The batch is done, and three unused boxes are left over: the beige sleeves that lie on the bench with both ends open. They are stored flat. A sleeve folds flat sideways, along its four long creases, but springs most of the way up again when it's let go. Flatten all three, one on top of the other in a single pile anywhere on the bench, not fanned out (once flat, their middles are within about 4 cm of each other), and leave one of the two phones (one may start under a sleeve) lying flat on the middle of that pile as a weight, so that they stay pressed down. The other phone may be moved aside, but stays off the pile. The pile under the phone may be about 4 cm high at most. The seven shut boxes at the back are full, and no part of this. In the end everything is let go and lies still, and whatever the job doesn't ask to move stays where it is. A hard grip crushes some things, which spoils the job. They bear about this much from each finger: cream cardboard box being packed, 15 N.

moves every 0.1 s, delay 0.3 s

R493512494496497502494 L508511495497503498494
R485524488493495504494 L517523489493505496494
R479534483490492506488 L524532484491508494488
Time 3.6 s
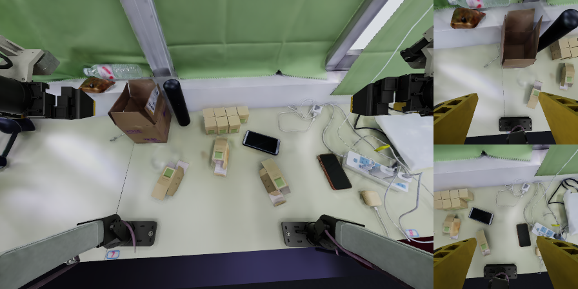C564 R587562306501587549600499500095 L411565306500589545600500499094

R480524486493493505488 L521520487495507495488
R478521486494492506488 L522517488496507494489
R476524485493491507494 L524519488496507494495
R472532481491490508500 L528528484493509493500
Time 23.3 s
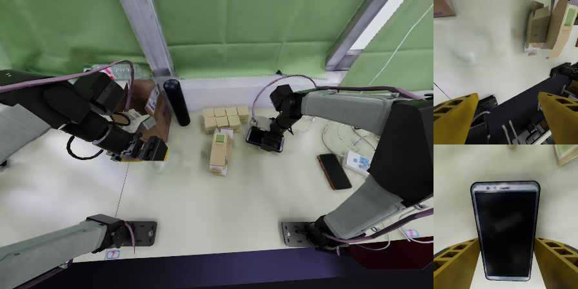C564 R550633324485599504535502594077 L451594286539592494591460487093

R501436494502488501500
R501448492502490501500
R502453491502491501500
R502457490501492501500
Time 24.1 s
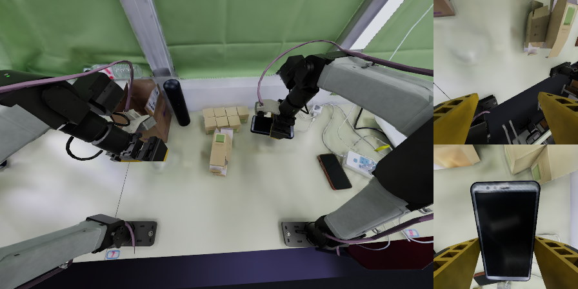C564 R550612326486599501521502598077 L451594286539592494591460487093

R501469494503495502500
R501469495503495502500
R501471495503495502500
R500472495503496502500
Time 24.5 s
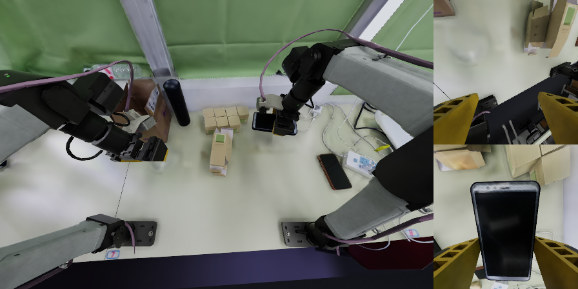C564 R550606326485599500518502598077 L451594286539592494591460487093

R500476495503496502500
R501479495502497502500
R501481495503497501500
R500481496503497502500
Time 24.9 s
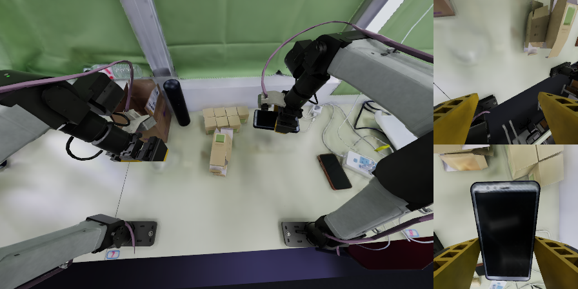C564 R550603326485599500516502599077 L451594286539592494591460487093

R500481497503497502500
R500481497503497502500
R500483497503498501500
R500487497503499501500
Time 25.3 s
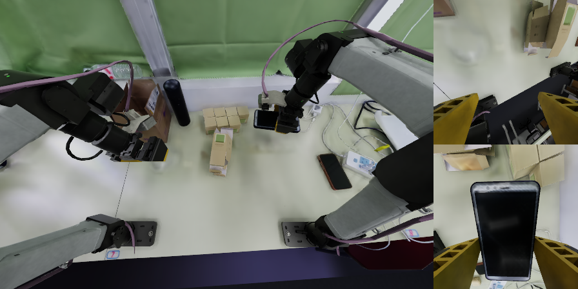C564 R551602326485599500515503599077 L451594286539592494591460487093

R500490497
R500494499
hold
hold
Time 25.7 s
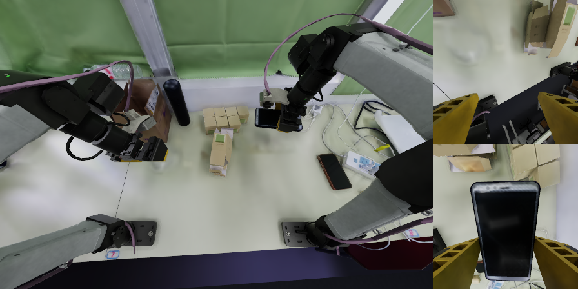C564 R551599325484599501513501599077 L451594286539592494591460487093

R500502502
R500502502
R500501502
R500501502
R500501502
R500501502
R500501501
R500501501
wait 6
R486502494
R472502488
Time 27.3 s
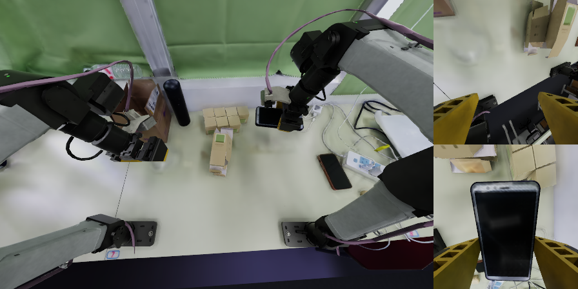C564 R551598325484599503513500599077 L451594286539592494591460487093

R461502483
R466502482
R468500482
R469499482500503499500
R464499481500503499500
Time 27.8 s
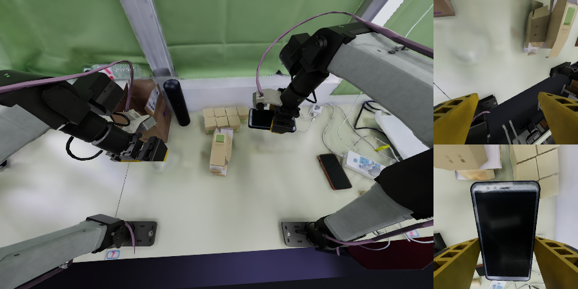C564 R542599323483599502511500599077 L451594286539592494591460487093

R470500483
R471500483
R471501484501503498500
R465501482501503498500
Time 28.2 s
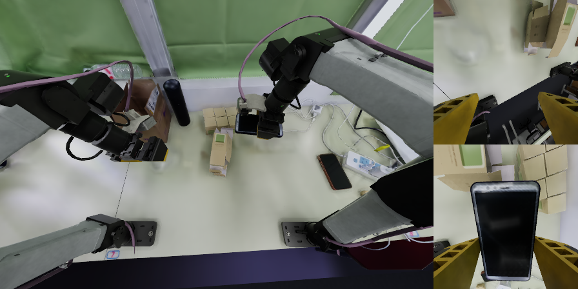C564 R531599318483598501511501599077 L451594286539592494591460487093

R471501485501502498500
R471503487501503498500
R470505489502504498500
R474506493502504498500
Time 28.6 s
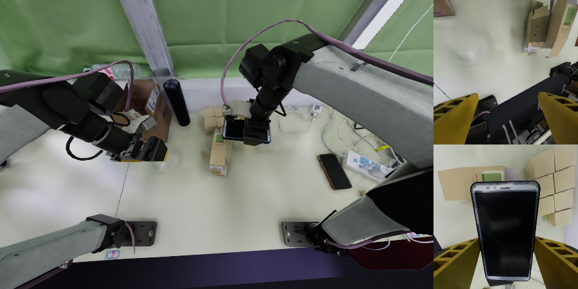C564 R520599312482598500510501599077 L451594286539592494591460487093

R472512492502502498500
R474516494501503498500
R477522498502503498500
R480528500502502498500
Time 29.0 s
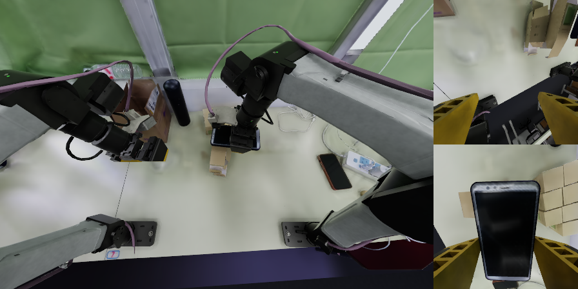C564 R511599306483598500511502599077 L451594286539592494591460487093

R483534502502502497500
R486540503501502497500
R487542504501501497500
R488544503501501497500
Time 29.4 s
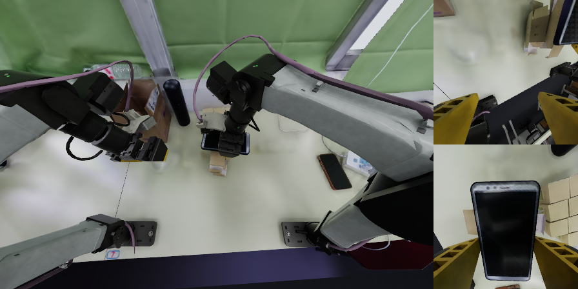C564 R504603305482598501512501599077 L451594286539592494591460487093

R490546503501501497500
R492546502501501497500
R493546502501500497500
R494545501501500497500
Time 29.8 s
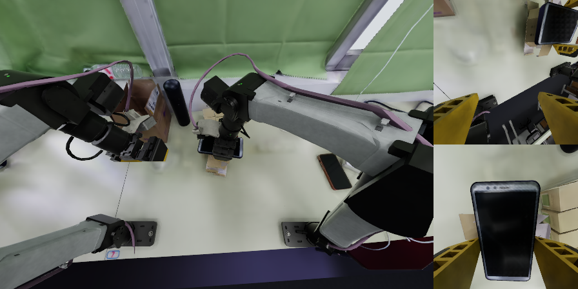C564 R501612305482598501513501599077 L451594286539592494591460487093

R495544501501500497500
R497543500501500497500
R498539499501500497500
R499535498501500497500
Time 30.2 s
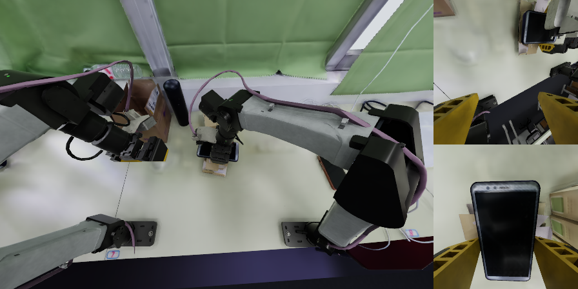C564 R498623306482598501513502599077 L451594286539592494591460487093

R500527498501500497500
R501521497501500496500
R502516497501500496514
R503515497500500496513
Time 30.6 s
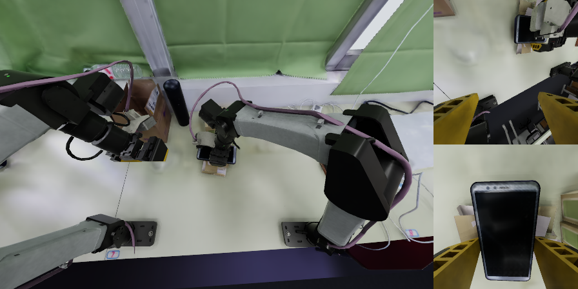C564 R497631307481598501513501599077 L451594286539592494591460487093

R504515496500500496509
R505516495500500495500
R505514495499500495500
R504510496499500496500
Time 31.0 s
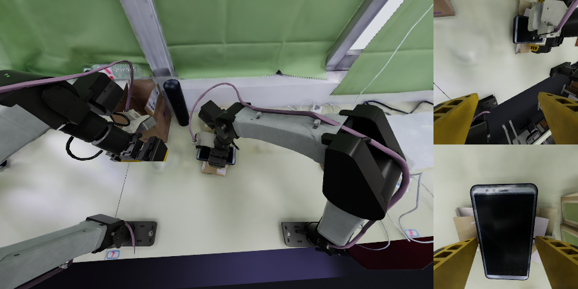C564 R496632307480598503513500599089 L451594286539592494591460487093

R503486499
R502463500
R508446498
R513433497
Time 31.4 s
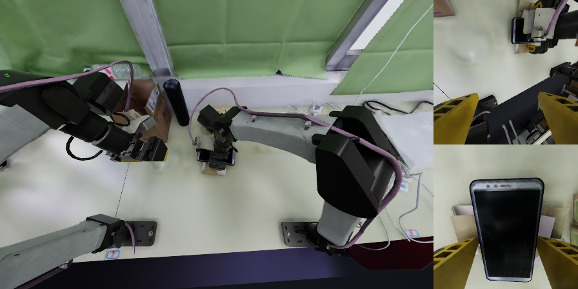C564 R497635306484599502513500599089 L451594286539592494591460487093

R529429490
R542429486
R551433483
R557439480
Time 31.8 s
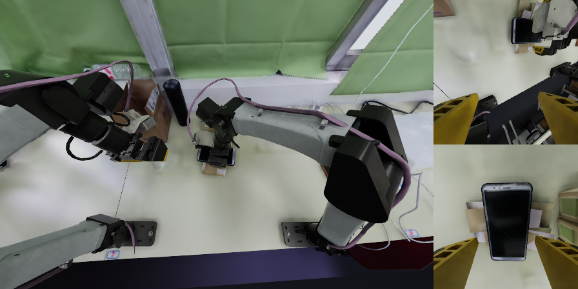C564 R498625305485599502513500599089 L451594286539592494591460487093

R542460482
R525478485497497499500
R512492489497497499500
R506495492498498500500
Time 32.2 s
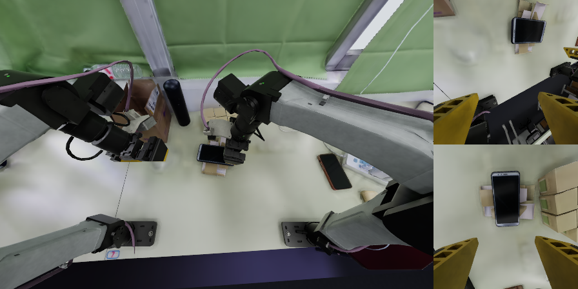C564 R511605303483598505516498599089 L451594286539592494591460487093

R505494494
R504494495
R503493496
R502493497
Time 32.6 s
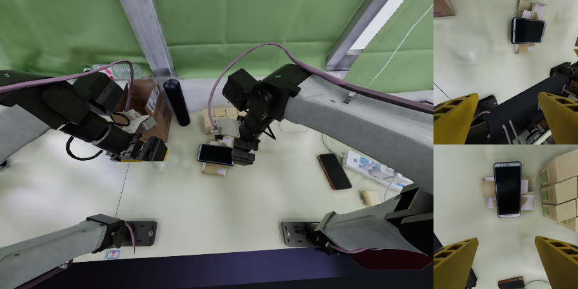C564 R515603301485599503515499599089 L451594286539592494591460487093

R500494498
R499496499
hold
hold
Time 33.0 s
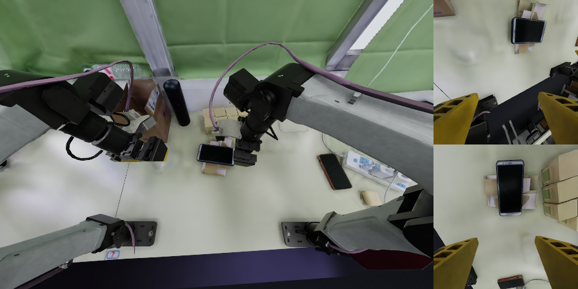C564 R516602300485599503514499599089 L451594286539592494591460487093

hold
hold
hold
hold
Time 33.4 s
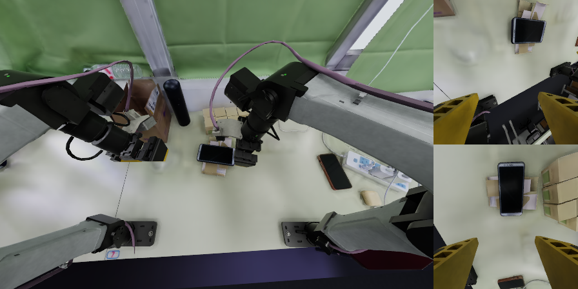C564 R516602299484599502513500599089 L451594286539592494591460487093

hold
hold
hold
hold
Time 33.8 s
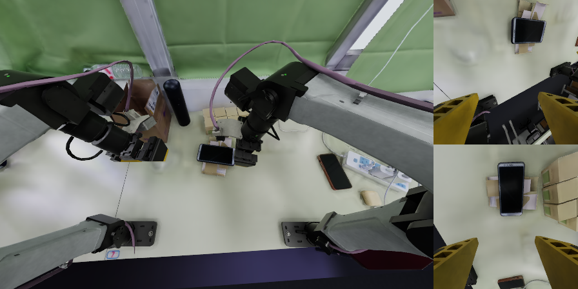C564 R516602299484599502513500599089 L451594286539592494591460487093

hold
hold
hold
hold
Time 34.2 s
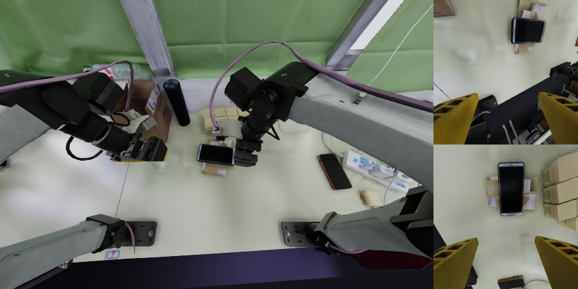C564 R516602299484599502513500599089 L451594286539592494591460487093

done
